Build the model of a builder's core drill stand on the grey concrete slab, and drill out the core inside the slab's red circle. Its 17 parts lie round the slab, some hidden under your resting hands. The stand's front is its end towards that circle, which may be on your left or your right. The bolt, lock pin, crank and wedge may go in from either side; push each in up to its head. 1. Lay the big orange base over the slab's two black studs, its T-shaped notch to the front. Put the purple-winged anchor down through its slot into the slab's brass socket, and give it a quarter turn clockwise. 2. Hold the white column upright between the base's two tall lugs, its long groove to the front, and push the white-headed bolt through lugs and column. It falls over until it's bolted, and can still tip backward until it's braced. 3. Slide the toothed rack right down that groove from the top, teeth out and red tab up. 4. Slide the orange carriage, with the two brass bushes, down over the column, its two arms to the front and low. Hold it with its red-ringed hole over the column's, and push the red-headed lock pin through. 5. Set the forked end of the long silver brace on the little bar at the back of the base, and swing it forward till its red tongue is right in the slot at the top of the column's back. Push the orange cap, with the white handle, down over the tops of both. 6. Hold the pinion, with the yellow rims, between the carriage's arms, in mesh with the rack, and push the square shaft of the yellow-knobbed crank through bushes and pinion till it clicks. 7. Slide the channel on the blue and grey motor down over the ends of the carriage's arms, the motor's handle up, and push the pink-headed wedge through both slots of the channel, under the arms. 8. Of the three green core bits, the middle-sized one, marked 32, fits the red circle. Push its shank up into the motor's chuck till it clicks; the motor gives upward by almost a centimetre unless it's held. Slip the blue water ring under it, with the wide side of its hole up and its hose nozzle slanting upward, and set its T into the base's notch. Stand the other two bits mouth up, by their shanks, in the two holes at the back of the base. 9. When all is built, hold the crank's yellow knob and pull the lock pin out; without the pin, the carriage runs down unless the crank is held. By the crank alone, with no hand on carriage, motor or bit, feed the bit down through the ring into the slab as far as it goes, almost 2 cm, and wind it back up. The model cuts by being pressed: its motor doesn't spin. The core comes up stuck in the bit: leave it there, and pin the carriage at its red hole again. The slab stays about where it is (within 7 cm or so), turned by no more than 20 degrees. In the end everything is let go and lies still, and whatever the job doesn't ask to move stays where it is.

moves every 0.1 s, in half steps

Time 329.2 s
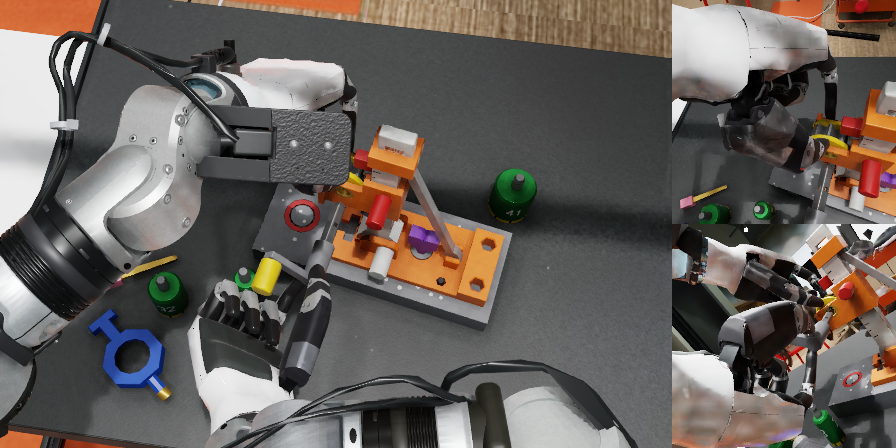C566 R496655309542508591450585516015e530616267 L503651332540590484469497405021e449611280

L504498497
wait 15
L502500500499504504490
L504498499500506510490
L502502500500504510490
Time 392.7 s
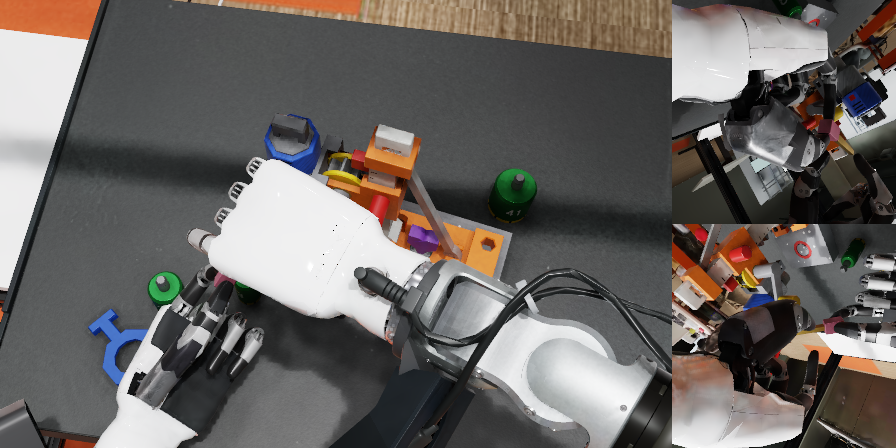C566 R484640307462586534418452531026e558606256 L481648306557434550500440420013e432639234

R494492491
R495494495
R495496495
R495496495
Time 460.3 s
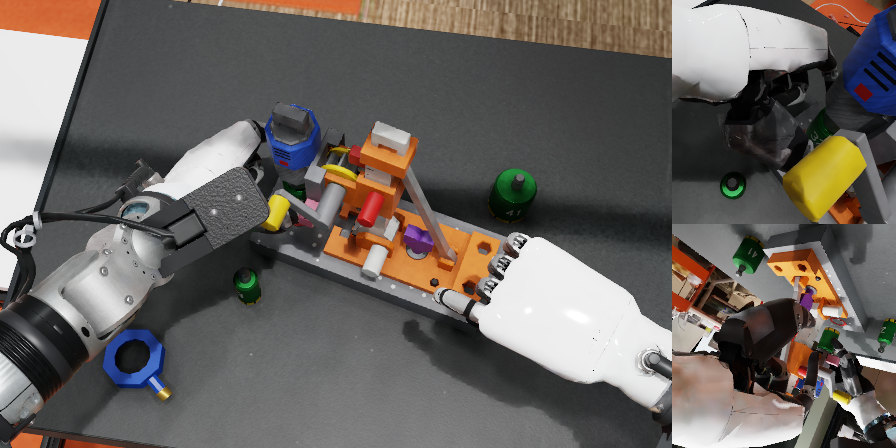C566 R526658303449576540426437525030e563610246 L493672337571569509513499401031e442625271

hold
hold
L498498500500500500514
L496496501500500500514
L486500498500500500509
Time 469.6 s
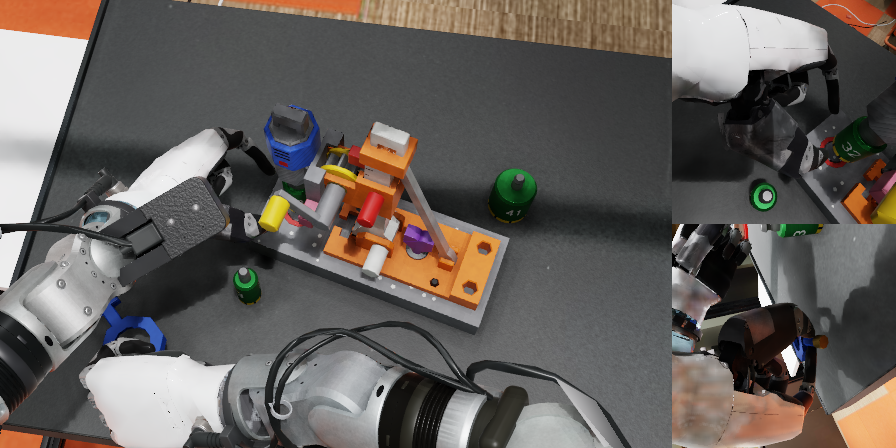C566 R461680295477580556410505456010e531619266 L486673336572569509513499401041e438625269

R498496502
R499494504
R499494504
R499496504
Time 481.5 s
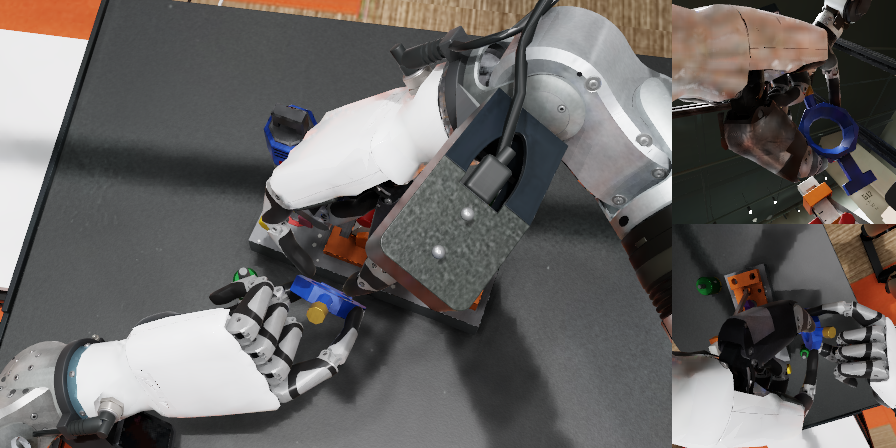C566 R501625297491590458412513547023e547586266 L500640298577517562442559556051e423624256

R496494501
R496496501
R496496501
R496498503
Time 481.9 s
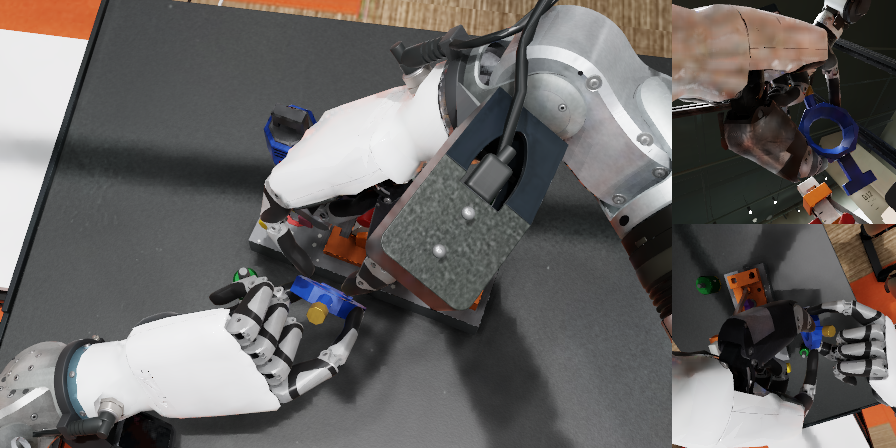C566 R500624297491590458412513546023e547586266 L500640297577517562442560556051e423624256

hold
hold
hold
hold
R520518511513500504500
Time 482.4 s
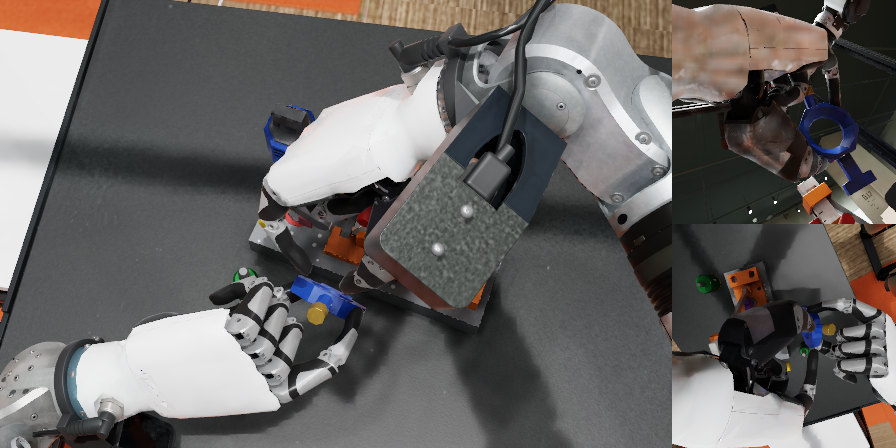C566 R500624298490591459412511547023e548586265 L500640297577517562442560556051e423624256

R542536521525502506500
R539536518523500502500
R539546514520498501500
R539554516523500502500
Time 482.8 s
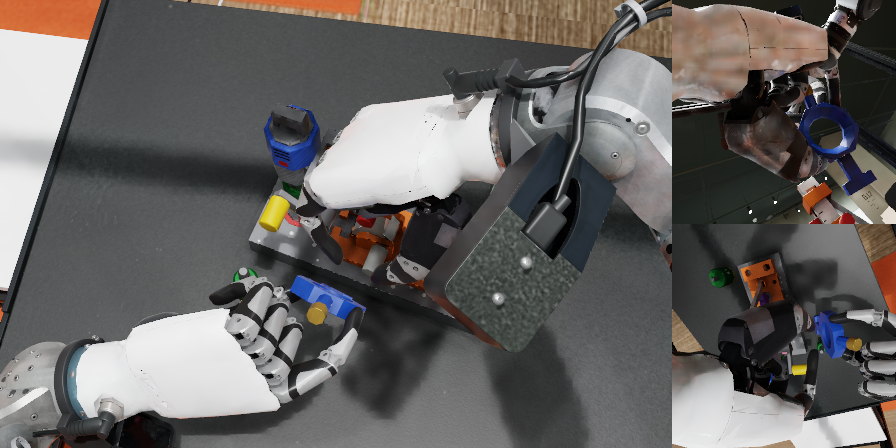C566 R506630301485595472413501549023e553589262 L500640297577517562442560556051e423624256

R552566520525502502500
R554566519526502500500 L493502507489494498490
R552566518527500502500 L486504512481490497490
R556566519529502501500 L481504517473486494490
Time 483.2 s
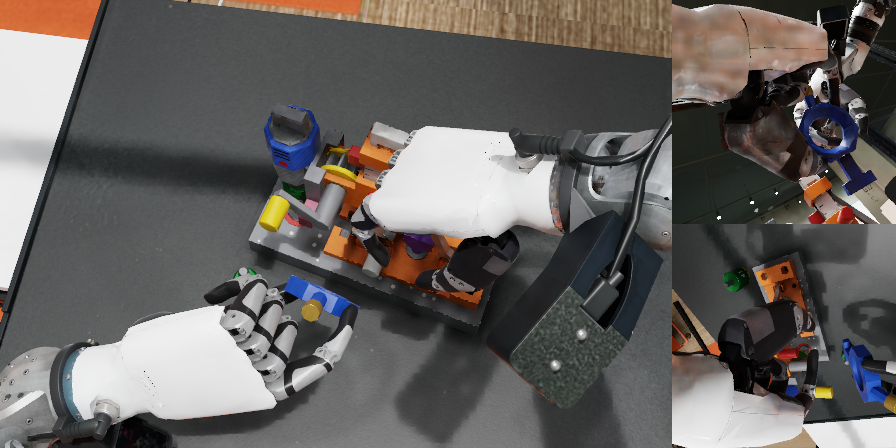C566 R515641304482597487414491550024e558594258 L498640298575520563441563550051e422623255

R556568517528502499500 L483506517470486493490
R558568517528504499500 L484508515468486493490
R558568517526504500500 L484512513468488493490
R559566517528504499500 L484512513468488493490
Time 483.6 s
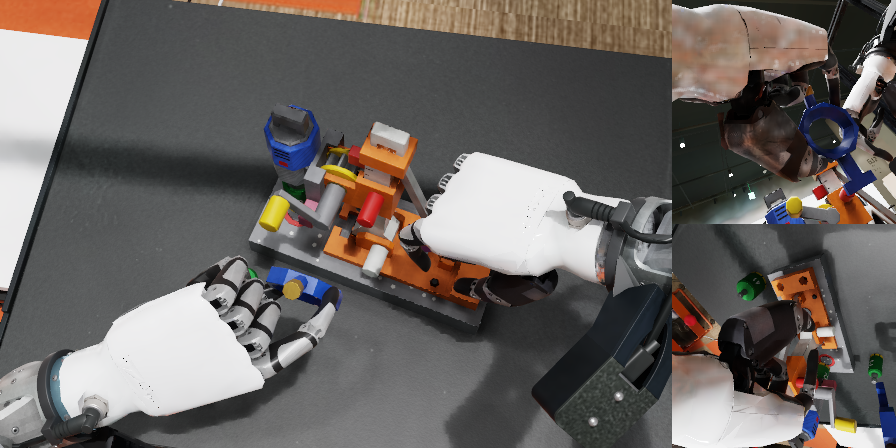C566 R523652308479598503416480550024e560600255 L495642300571529565439572534051e420622253

R559568517530506497500 L484514513468488493490
R557564515528506497500 L486512511471488495490
R558564517530506497500 L484514511468486493490
R561566516532506497500 L484514511466486491490
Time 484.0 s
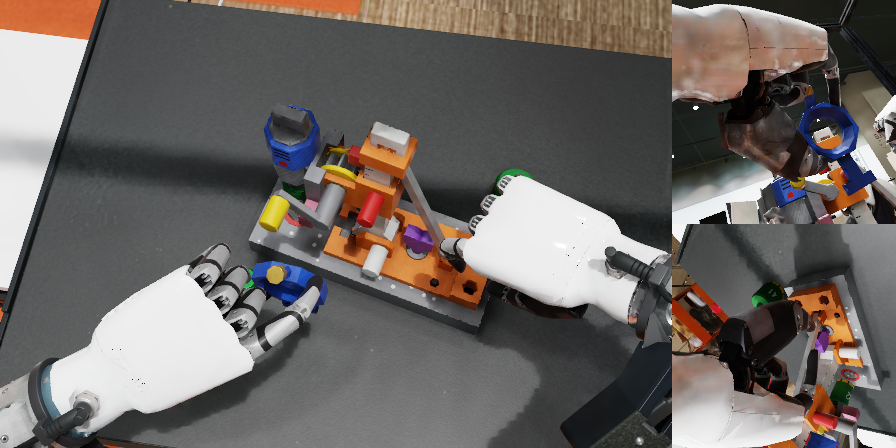C566 R532662311477595522418469549024e561605252 L492644302567538564440578516051e419622252

R554560509526506496500 L486514511470488493490
R536540500513504494500 L484514511466488493490
R519522493503500493500 L482518511462484492490
R508516489 L478520512456482489490
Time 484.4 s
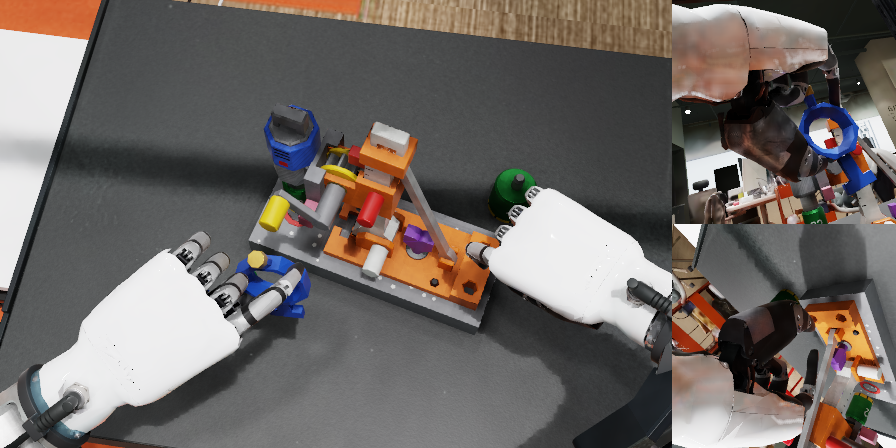C566 R536666313479592532419465548024e561609251 L489647304563548561442582495051e418620251

R506516487 L480520511456482489490
R506516489 L480520511456482489490
R506516489 L481520509457482487490
R506512489 L481522507457482487490
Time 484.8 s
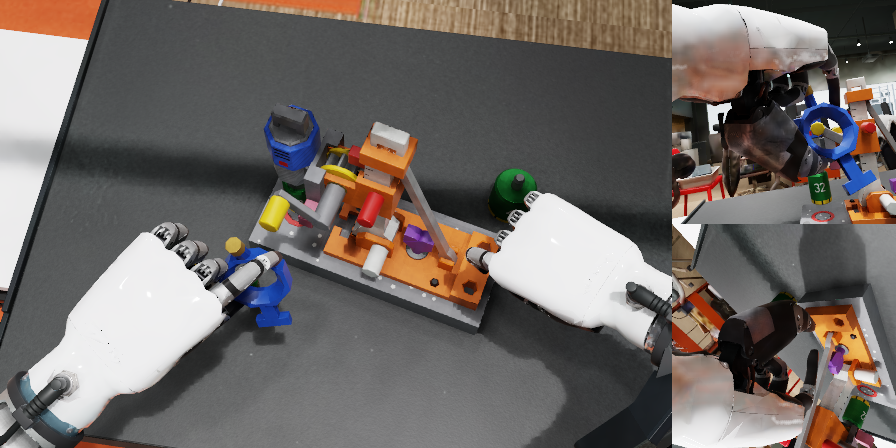C566 R537667312480593531419466548024e561609251 L485651306560559555450580468051e416619249

R503508493 L481522507457480487490
R501504496 L483522507457480487490
L487522504459478485490
L488522504461476486490
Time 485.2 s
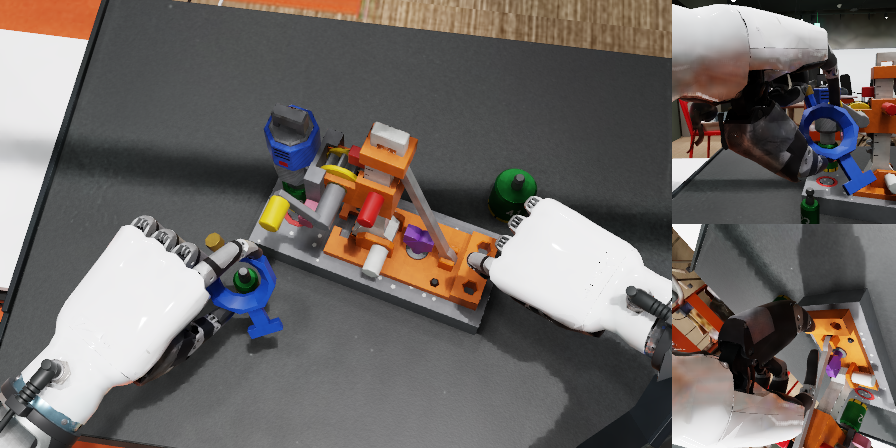C566 R537668312480593530418467548024e561609251 L482655307557567547461573443051e416619248

L490524504461476486490
L495522505463476484490
L495524505463474484490
L499524504465474484490
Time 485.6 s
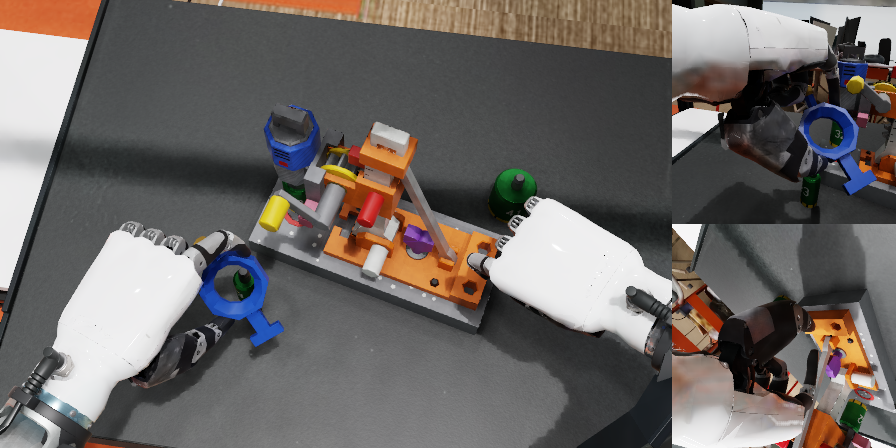C566 R537668312480593530418467548024e561609251 L481659308557572540477560423051e417621247

L501526506465474484490
L503526508465474484490
L504526510463474484490
L506524513465474484490
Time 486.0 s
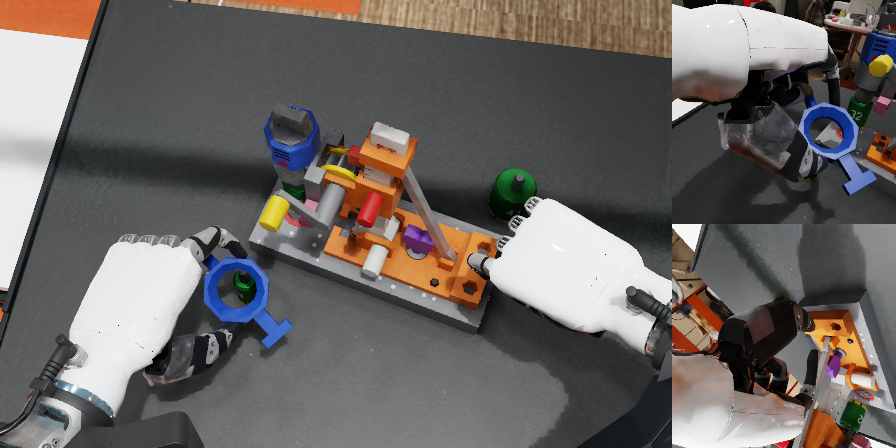C566 R537668312480593530418467548024e561609251 L481664309558575533496543410051e420626247

L508524513465474482490
L509526515465474482490
L509526517465476484490
L507526519467476483490
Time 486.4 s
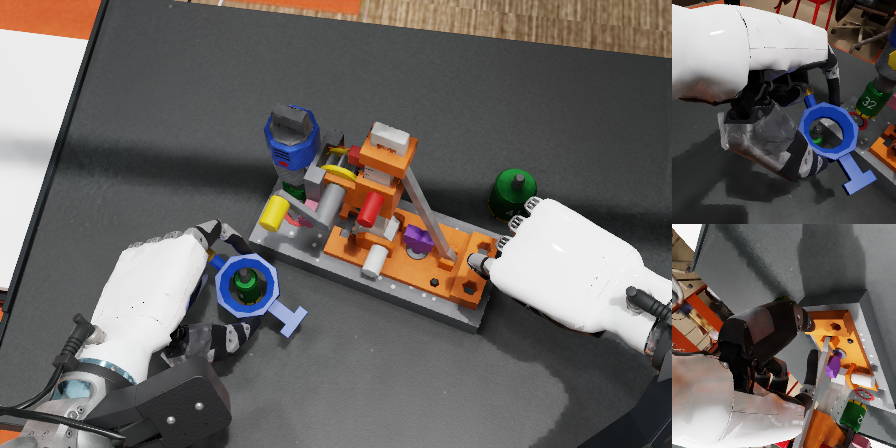C566 R537668312480593530418467548024e561609251 L483668312561574527515523404051e425630249

L507528519467476485490
L507528519469478485490
L507526519474482488490
L507524519478484487490
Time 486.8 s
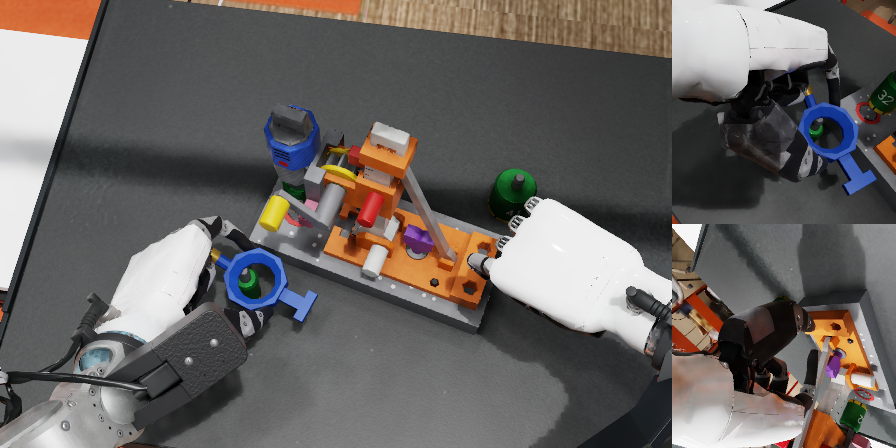C566 R537668312480593530418467548024e561609251 L484672315564573523528505404051e431634252

L510522521478486489490
L509530517476488492490
L506538513477490494490
L504540510479492497490
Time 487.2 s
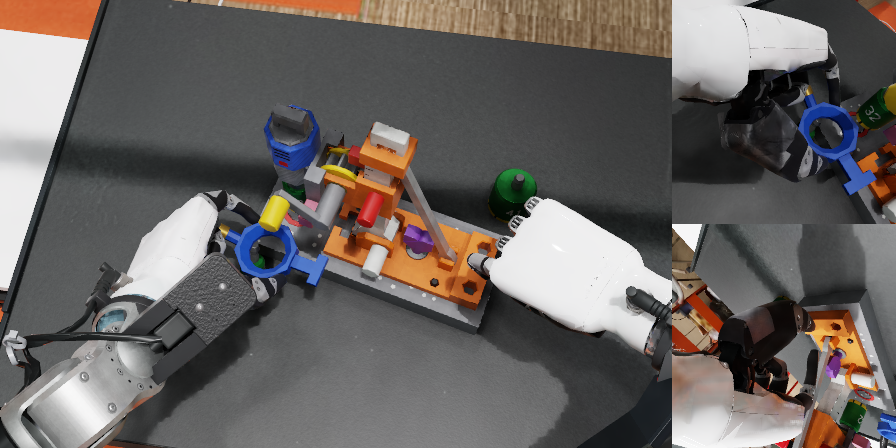C566 R537668312480593530418467548024e561609251 L486673321567570523536496407051e435635256

L503540506482496499490
L507528507488498500490
L514504512
L518500511
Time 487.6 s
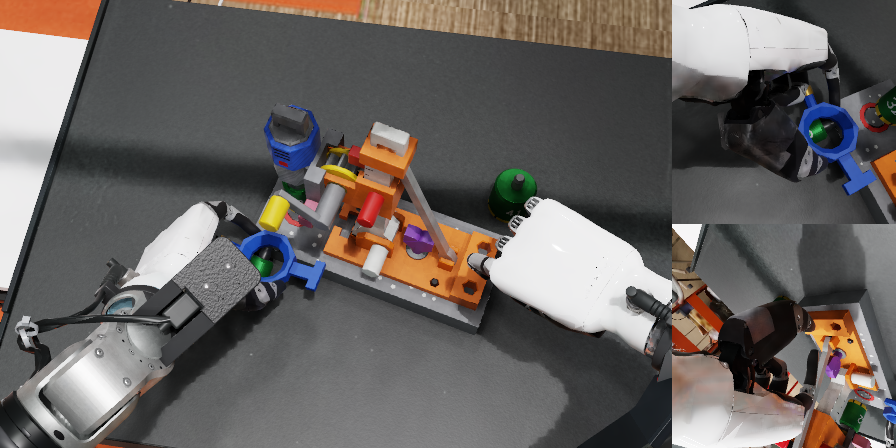C566 R537668312480593530418467548024e561609251 L485679322566572519539489409051e438635258

L516500512
L518502513
L518504513
L515504508
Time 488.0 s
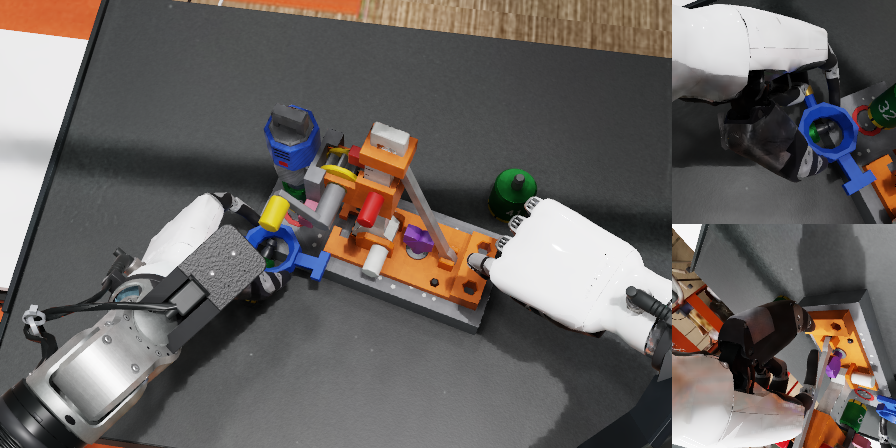C566 R537668312480593530418467548024e561609251 L486679325567572519539488409051e439634260

L513502504
L514498500
L516498497
L518498497
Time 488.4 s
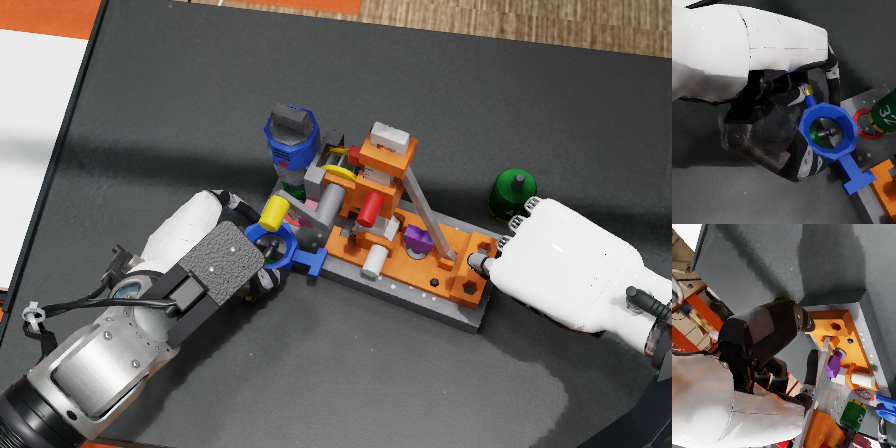C566 R537668312480593530418467548024e561609251 L486679325566572520540488409051e440634260

L516498497
L516498497
L513498496
L508500499
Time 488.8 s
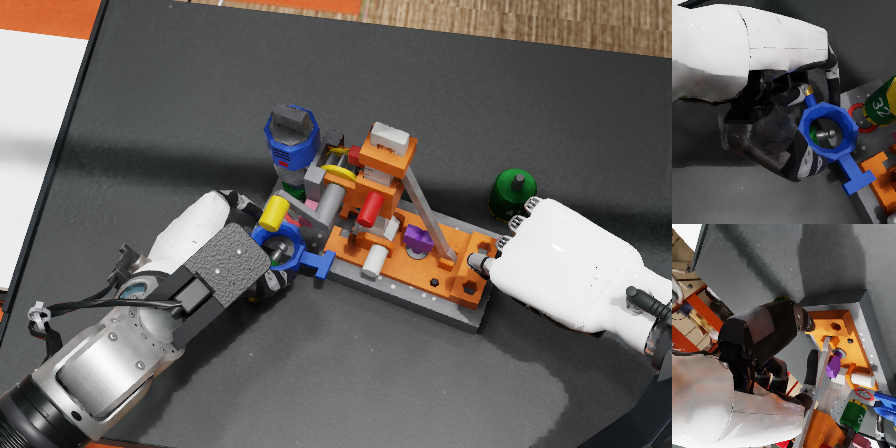C566 R537668312480593530418467548024e561609251 L487679325567572518538488408051e440634260

hold
hold
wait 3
L500488498
L500478498
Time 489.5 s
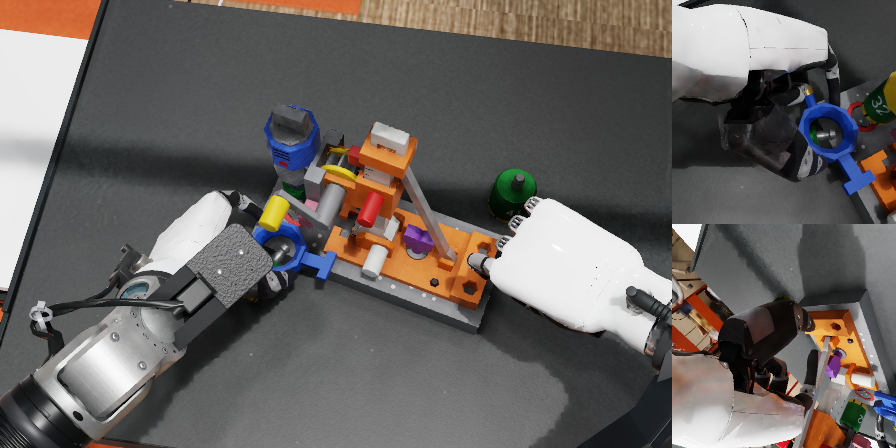C566 R537668312480593530418467548024e561609251 L488679324567572518537488408051e440634260

L487464494
L469456495
L443456501
L436464505
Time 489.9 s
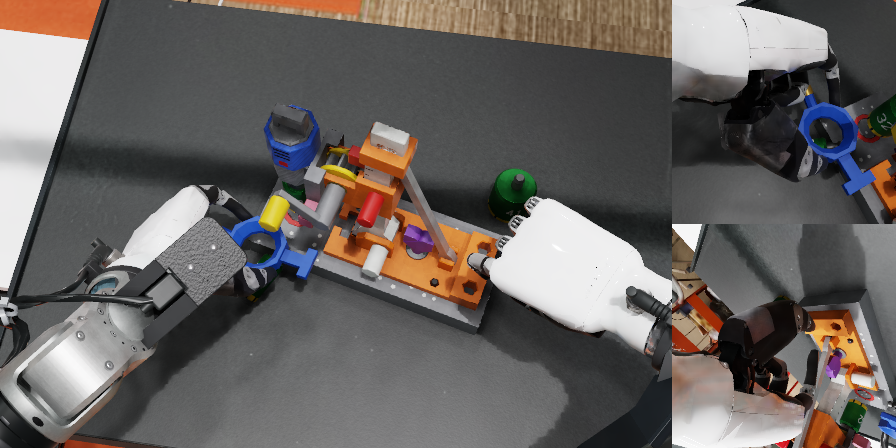C566 R537668312480593530418467548024e561609251 L482674323566573517537488408051e435632260

L439472508
L463476510
L471478509
L469480509
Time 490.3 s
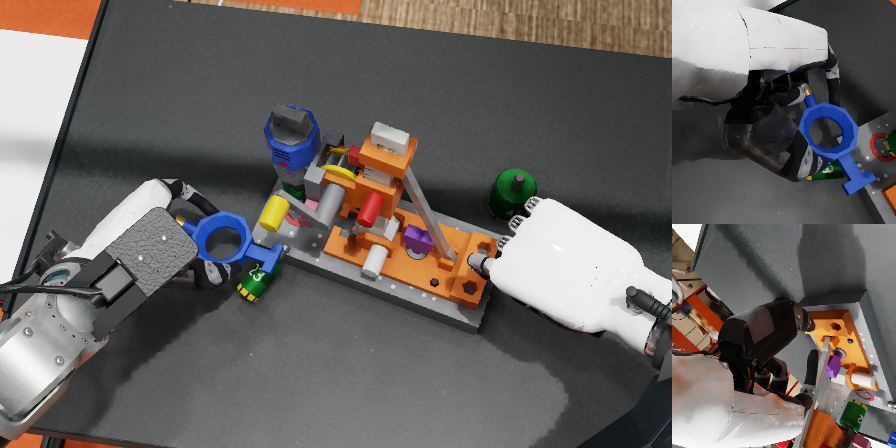C566 R537668312480593530418467548024e561609251 L475671324567573516536487408051e430629258

L463482510
L469482509
L473484510
L473486510
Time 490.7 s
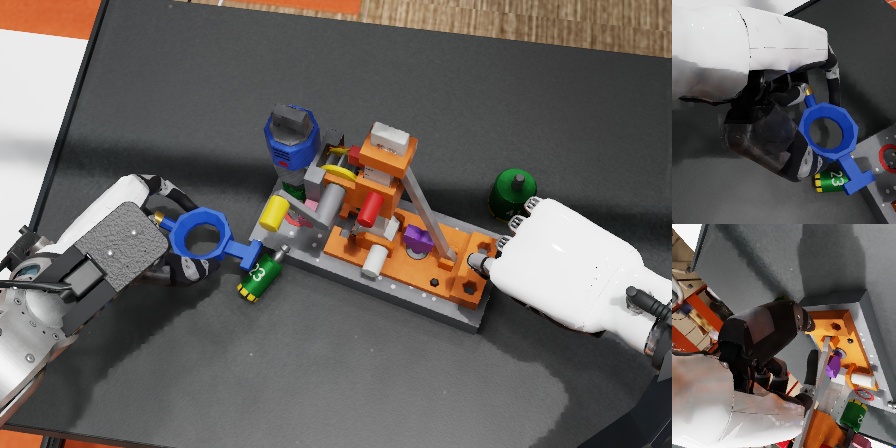C566 R537668312480593530418467548024e561609251 L471670324567572516536487408051e427627257

L475486510
L473486509
L473486509
L479488508
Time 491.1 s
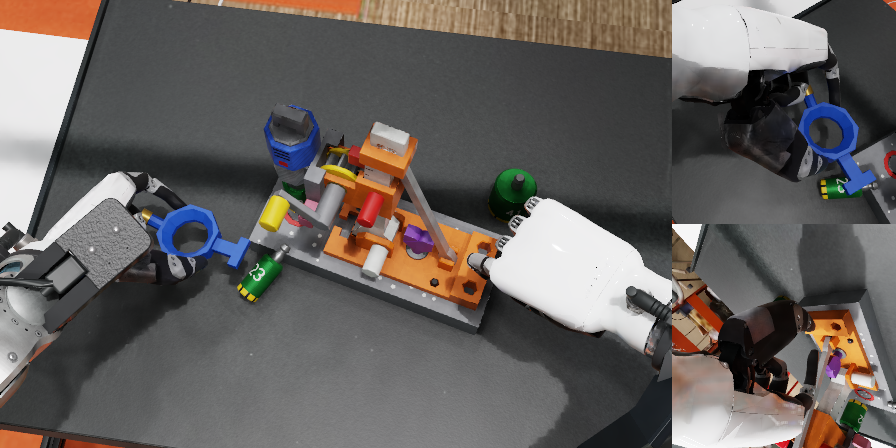C566 R537668312480593530418467548024e561609251 L468669324567572516536487408051e425626257

L485490509
L487490508
L487492508
L487492508
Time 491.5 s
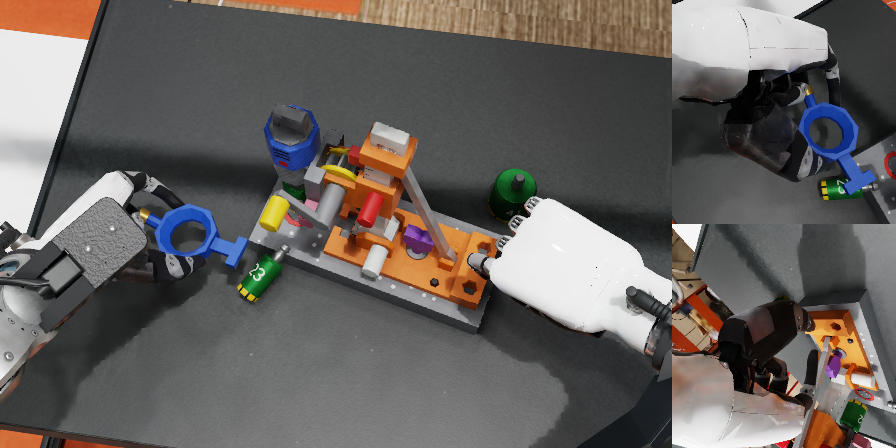C566 R537668312480593530418467548024e561609251 L468669324567572516536487408051e425626257

L487492508
L491492506
L495496505
L496498503
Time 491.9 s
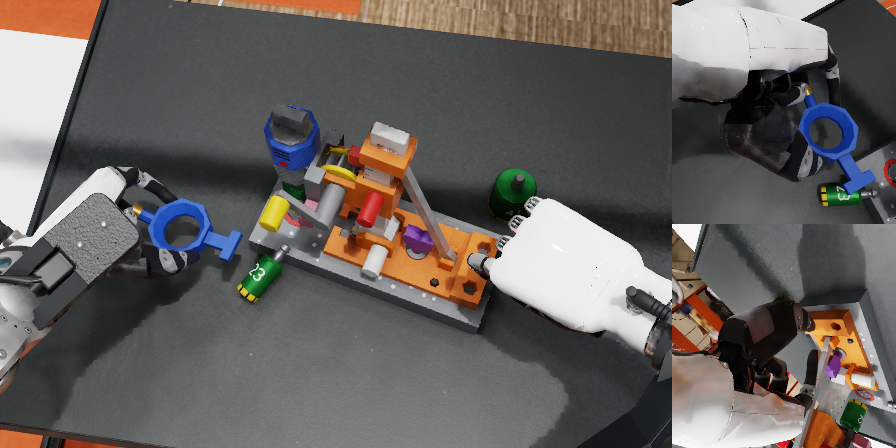C566 R537668312480593530418467548024e561609251 L467668325567572518537488408051e425626257

hold
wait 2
L506512523503500504490
L512526547504500510490
L514540561504500513490
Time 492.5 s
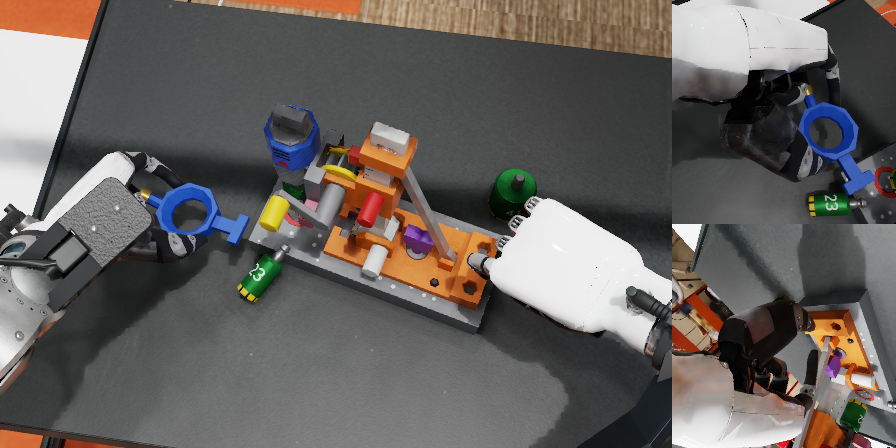C566 R537668312480593530418467548024e561609251 L469669331566572520538490408051e428626260

L509544553503500516490
L504538538502500512490
L507532529502500512490
L510526525504500510490
